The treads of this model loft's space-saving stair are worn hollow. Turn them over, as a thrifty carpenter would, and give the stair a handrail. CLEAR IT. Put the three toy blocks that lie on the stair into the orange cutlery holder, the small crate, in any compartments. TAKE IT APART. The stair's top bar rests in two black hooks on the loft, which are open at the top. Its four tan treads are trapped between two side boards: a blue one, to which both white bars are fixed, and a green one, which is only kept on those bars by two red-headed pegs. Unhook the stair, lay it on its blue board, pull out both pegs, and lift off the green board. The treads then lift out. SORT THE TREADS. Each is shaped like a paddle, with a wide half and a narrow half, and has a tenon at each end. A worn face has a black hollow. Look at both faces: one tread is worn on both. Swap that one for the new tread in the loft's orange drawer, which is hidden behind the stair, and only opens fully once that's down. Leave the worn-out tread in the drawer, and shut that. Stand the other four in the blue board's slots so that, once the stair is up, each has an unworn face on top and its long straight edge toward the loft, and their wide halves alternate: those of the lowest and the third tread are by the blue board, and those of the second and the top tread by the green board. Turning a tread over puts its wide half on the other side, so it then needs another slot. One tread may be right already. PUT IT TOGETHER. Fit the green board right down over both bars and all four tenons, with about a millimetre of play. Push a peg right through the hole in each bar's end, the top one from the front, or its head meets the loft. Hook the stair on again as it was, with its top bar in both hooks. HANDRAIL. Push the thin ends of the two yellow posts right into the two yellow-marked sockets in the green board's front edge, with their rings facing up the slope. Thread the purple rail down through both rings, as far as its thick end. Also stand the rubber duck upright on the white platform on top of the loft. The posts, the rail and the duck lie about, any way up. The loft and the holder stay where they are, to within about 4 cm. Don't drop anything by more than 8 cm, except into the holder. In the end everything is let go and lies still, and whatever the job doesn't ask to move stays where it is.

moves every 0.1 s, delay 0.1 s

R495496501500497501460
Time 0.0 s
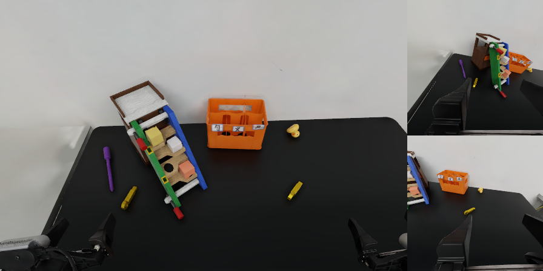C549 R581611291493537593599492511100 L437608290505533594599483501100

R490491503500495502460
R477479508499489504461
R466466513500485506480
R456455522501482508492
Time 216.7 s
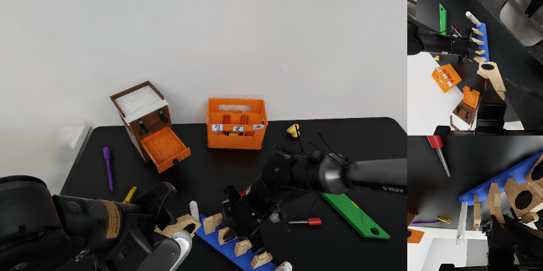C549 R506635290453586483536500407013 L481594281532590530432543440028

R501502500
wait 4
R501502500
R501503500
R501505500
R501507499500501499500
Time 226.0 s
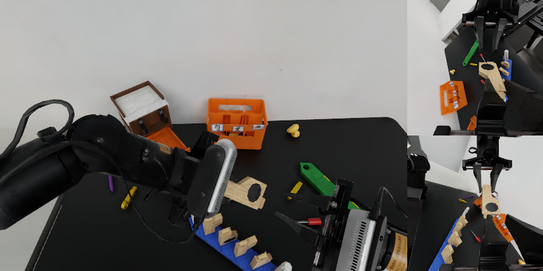C549 R528589289417519552538451579028 L508586294568573513461549422028

R499493502
R499493502
R500493502
R500493503
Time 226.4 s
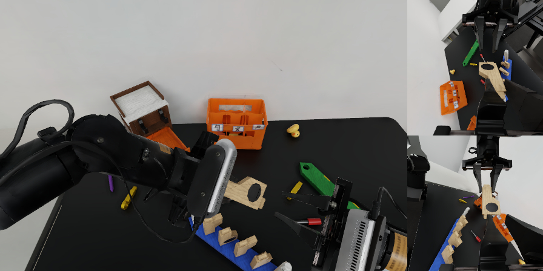C549 R527589288417519552538452579028 L508586294568573513461549422028

R500493503
R499493502
R499493502
R499493502
R500493502
R500493502
R499493503502500501538
R497494503503500501538
R496494504503500501524
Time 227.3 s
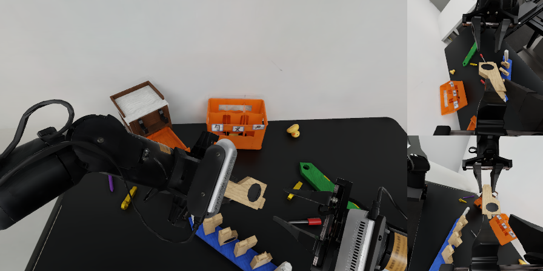C549 R527589289417520552538452579052 L508586294568573513461549422028

R495493504503501502500
R495493504503501503500
R495493503503501503500
R497493502502500503500
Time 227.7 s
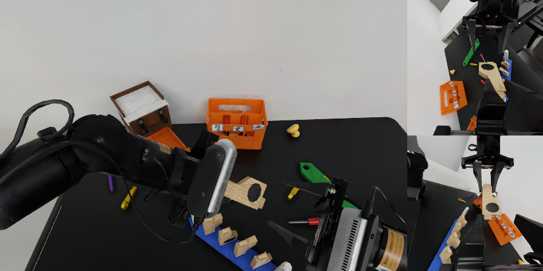C549 R526590290417519553538451578066 L508586294568573513461549422028

R498492501502500503500
R498492500501499503500
R498493501
R499493501
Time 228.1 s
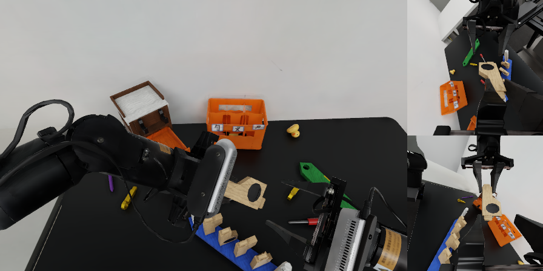C549 R526590290417518553539450578066 L508586294568573513461549422028

R499493501
R499493501
R499493500
R499493500
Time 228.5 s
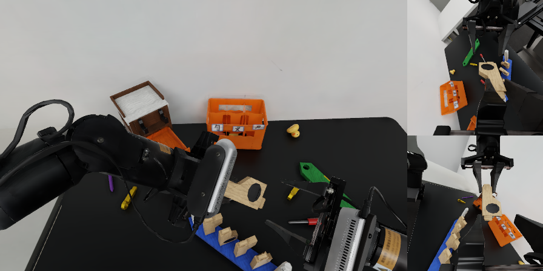C549 R526590290417518553539451578066 L508586294568573513461549422028

R499493501
R499493500
R499493500
R499493500
R497493501
R495494502
R492494505
R489494507502500502500
R487492508502500503500
R487489508503501504500
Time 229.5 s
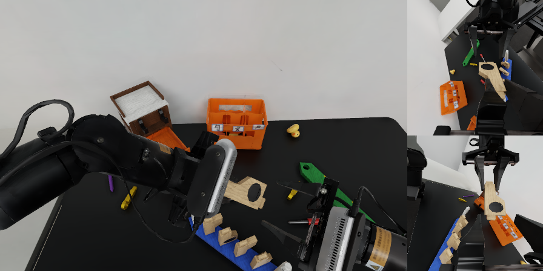C549 R524592291417521552538451579066 L508586294568573513461549422028

R488486508503501504500
R489485509503500504500
R490486509503500504500
R490486507503500504500
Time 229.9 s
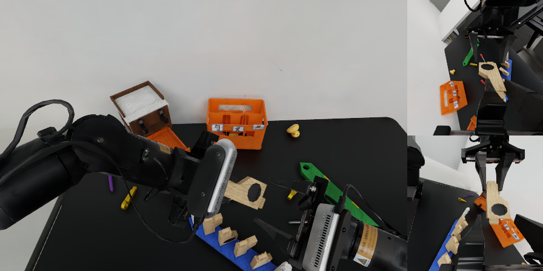C549 R521593292418521553538451579066 L508586294568573513461549422028

R491486506503500504500
R493485505504500504500
R494485505503500504500
R495485504503499504500
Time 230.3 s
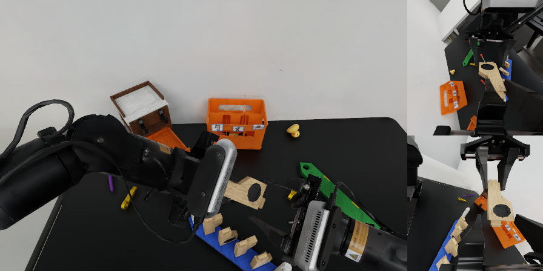C549 R520594294418521553538451579066 L508586294568573513461549422028

R495485503503499504500
R495485502503499504500
R496485503503500504500
R496486503503500504500
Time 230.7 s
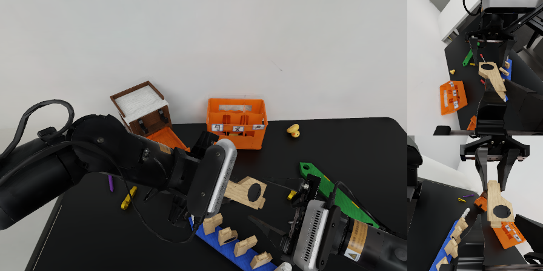C549 R519594294418521553538452579066 L508586294568573513461549422028

R496486502503499503500
R496486502503499503500
R496486502503499503500
R496486502503499503500
R496486502503499503500
R496486502503499503500
R496486502503499503500
R496485503503500504500
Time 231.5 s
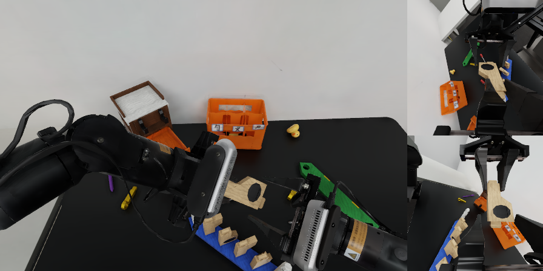C549 R519594294418521553538451579066 L508586294568573513461549422028

R496486502502500503500
R497488502
R497488502
R498490502
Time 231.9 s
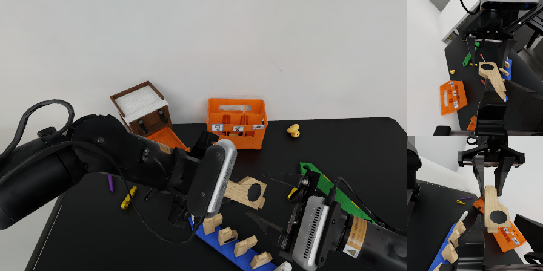C549 R518591295417518553539450578066 L508586294568573513461549422028

R498492501
R499494500
R500495500
R500495500
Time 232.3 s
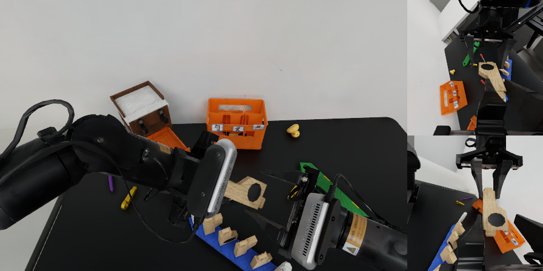C549 R518590295417518553539450578066 L508586294568573513461549422028

R500495500
R499496500
R499496500
R500496500
R500496500
R500496500
R499496500
R499496500
R500496500
R500496500
R500497500
R500497500
R501499499
R501501498
R501501498
R502502498
